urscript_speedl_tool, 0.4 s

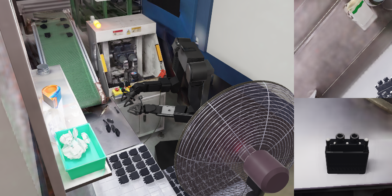R -189 1208 1695, -68 68 -28, -38 0 92, 78. L -126 1139 1513, -97 -12 -22, -23 74 63, 77. Camera 1235, 0 56 83, 100 0 0

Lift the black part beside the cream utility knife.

speedl(in_tool([0.012, 0.008, 0.077, 0.00, 0.00, 0.00]), a=5) # right
rq_move(56) # right
speedl(in_tool([0.000, 0.000, 0.000, 0.00, 0.00, 0.00]), a=5) # left
rq_move(61) # left
